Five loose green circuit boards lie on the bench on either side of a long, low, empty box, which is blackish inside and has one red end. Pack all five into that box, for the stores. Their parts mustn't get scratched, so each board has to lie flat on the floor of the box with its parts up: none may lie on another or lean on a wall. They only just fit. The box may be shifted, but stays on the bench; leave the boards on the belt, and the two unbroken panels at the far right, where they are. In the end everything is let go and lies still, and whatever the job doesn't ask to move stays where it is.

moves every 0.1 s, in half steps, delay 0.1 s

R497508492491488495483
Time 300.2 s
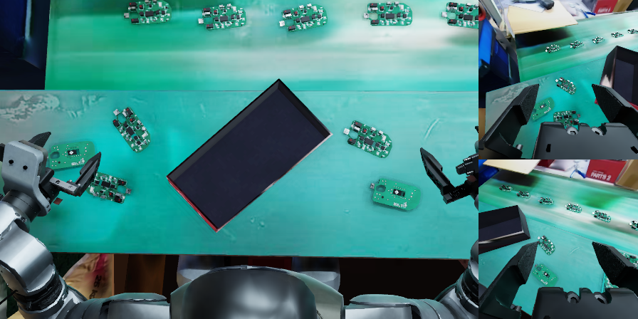C585 R571672273469562572593504537083e574667210 L434674272531559574593496464082e429669209

R497514485484476492483
R493526474477466488491
R489532469477464488500
R489534465478464486500e516464468
R489534465480464486500e516462468
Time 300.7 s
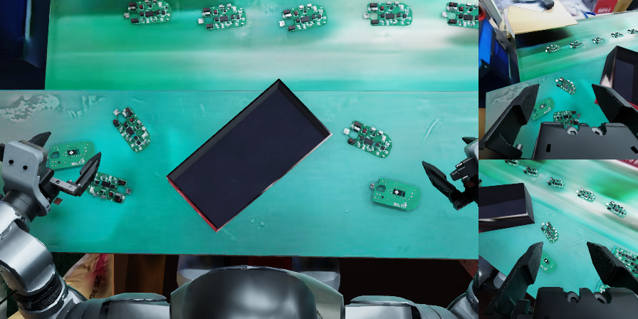C585 R570679267462575553584504554066e577662207 L434674272531559574593496464082e429669209

R486532466483464485500
R484530469485464486500
R487532469484464483500
R490534468485464481500e510462485
R493538470486466479500e512458486
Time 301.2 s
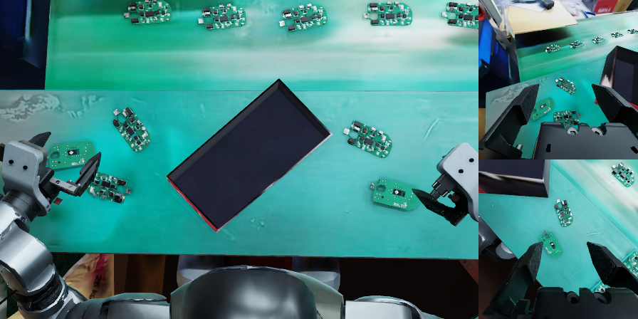C585 R568687258461587530567504574066e579656202 L434674272531559574593496464082e429669209

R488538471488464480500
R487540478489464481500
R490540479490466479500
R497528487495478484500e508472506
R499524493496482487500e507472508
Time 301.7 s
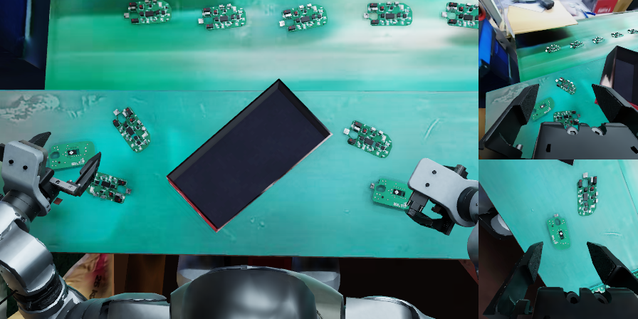C585 R566696252470594513547503588066e581650202 L434674272531559574593496464082e429669209

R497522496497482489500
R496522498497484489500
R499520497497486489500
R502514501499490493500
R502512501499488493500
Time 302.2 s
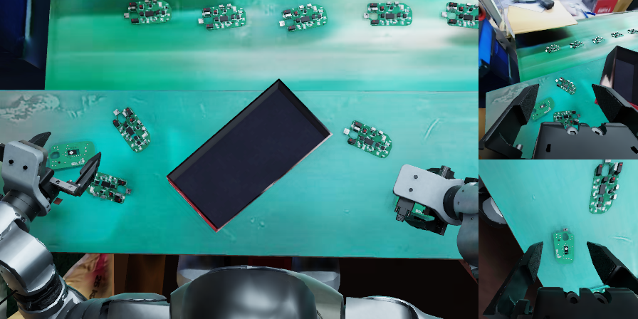C585 R565701251475597506537504593066e582646204 L434674272531559574593496464082e429669209

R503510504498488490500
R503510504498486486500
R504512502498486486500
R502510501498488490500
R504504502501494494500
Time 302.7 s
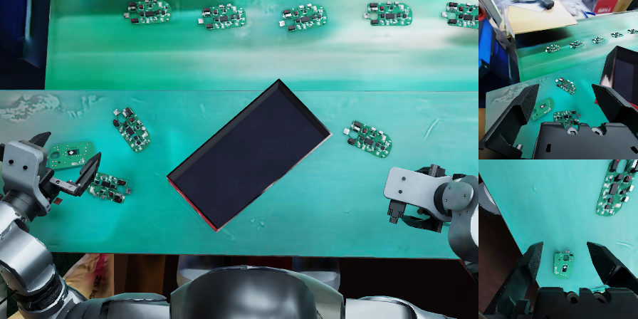C585 R565703251482598501528504596066e582645206 L434674272531559574593496464082e429669209

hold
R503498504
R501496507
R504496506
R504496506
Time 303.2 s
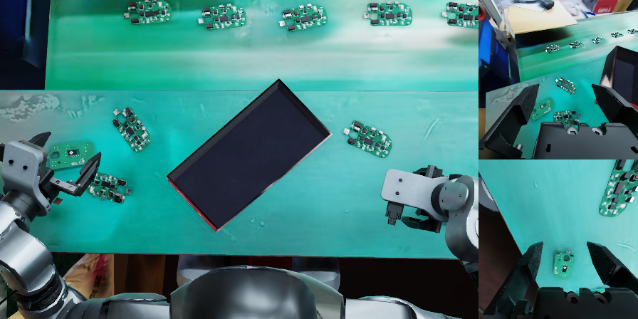C585 R565704250483598501527504596066e582645207 L434674272531559574593496464082e429669209

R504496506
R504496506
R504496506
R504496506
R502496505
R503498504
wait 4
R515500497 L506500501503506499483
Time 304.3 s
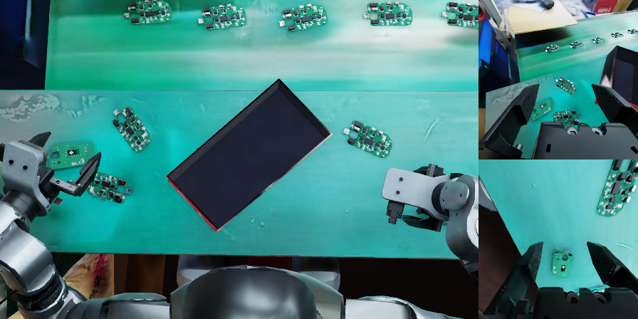C585 R565703251483599502527503596066e582645206 L434674272531559574593496464082e430670208

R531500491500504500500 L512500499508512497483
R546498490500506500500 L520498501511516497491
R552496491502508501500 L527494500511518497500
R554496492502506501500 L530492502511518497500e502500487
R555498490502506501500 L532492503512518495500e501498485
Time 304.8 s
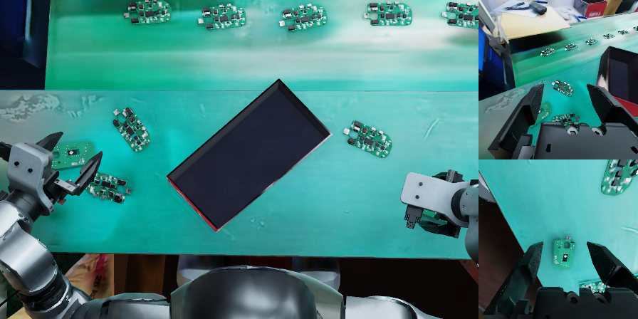C585 R575704248484599502531503595066e582644203 L438674272540554574589496455066e431672208

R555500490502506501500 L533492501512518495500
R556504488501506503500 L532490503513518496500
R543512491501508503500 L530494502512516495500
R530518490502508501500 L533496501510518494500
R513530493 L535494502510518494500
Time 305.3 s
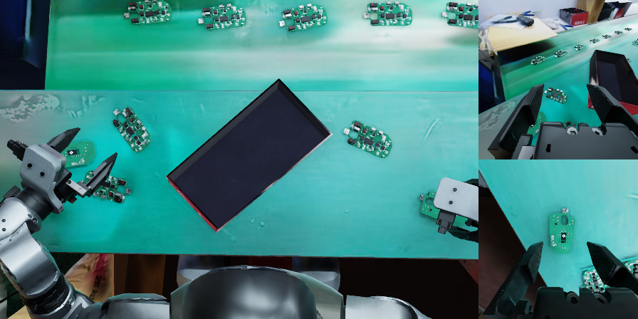C585 R586705246484599504536502593066e582645201 L444673273551546573583496445066e432673206

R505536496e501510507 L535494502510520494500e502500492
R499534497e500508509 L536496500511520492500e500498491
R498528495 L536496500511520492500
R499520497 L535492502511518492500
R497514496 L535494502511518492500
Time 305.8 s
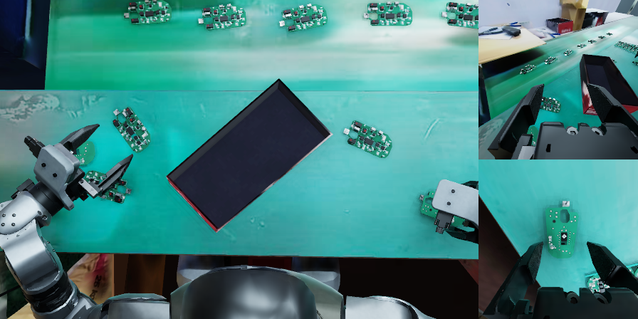C585 R586711246484599504536502593066e581647202 L451672273562539568575496434066e434674205

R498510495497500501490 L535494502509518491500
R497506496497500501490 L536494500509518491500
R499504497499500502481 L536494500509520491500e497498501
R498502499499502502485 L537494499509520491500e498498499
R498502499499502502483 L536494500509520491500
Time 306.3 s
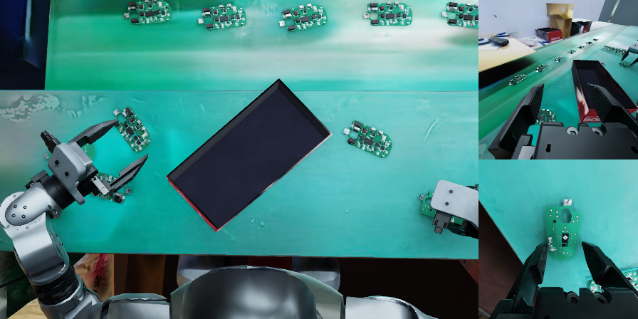C585 R587712245484599504536502593044e581647202 L458672273572531561566496425066e435675207

R496502498499502502489 L536492500509518491500
R496480498499500502490 L536494500509518491500
R496458498499500502490 L534494499507520490500
R493432501504498513490 L532494498507518490500
R488416510511496526490 L530494499507516490500e497498505
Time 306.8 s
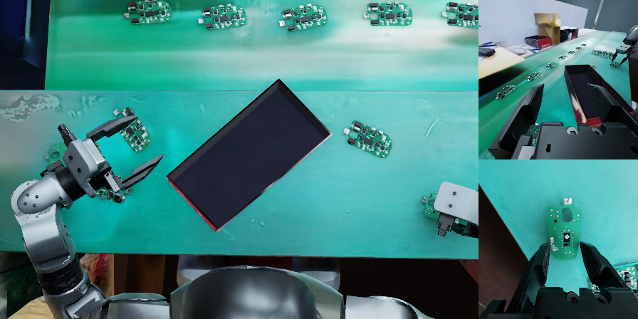C585 R587707244484599502536504593043e582645201 L464671274581524554556497417066e435676208

R487422512514496530490 L526494498506514492500e495496502
R475424519515494532490 L527494500506514492500
R459428519514494534490e502474501 L527492500506514492500
R456438516510494532490e501470503 L524492501506512492500
R442452522510494532490 L525492499505514491500
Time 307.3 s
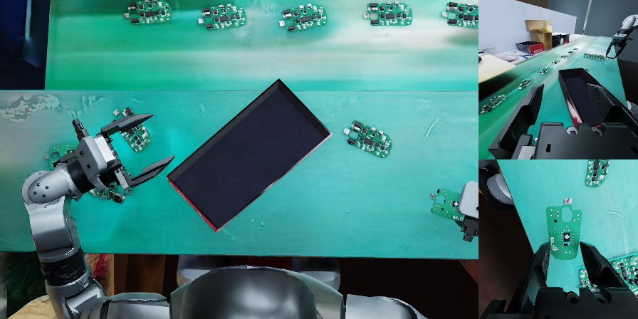C585 R581691246463592508531504595043e582641200 L469671274586518547549497413066e435676210

R429462529513494536490 L526492498505514491500
R432472524510496532490 L524492497506514492500e495496506
R428478522508496533490e502488510 L526494498506514492500e495496506
R421484523507494535490e502488514 L528492498505514489500
R426486523508494533490 L525492499505512491500
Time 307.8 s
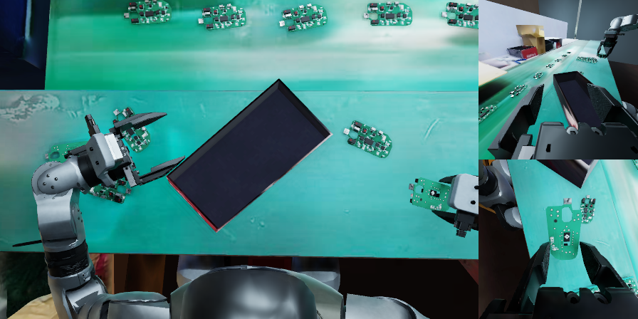C585 R567686252443581512525503597043e582639202 L474671274591513539540497408066e436676212

R423484523509496536490 L523490498505512491500
R421486523506494537490 L525492499505514491500
R426488521503494533490 L523492498505514491500
R426488518503494533490 L525492499505514491500e497498514
R421488518502496535490 L526492498505514491500e497496514
